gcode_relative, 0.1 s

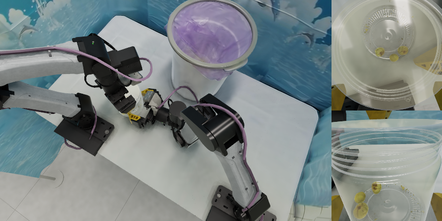R 143 180 45, -8 100 -5, 100 8 -1, 93. L 110 226 115, 5 0 -100, -33 -94 -1, 92. Camera -99 -69 758, 35 18 -92, 49 -87 1

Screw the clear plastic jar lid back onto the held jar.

T1 G91 G1 X0.0 Y0.0 Z0.0 A0.0 B0.0 C0.0 S82.5
T2 G91 G1 X0.1 Y0.0 Z-3.7 A-0.3 B0.2 C-0.1 S87.7
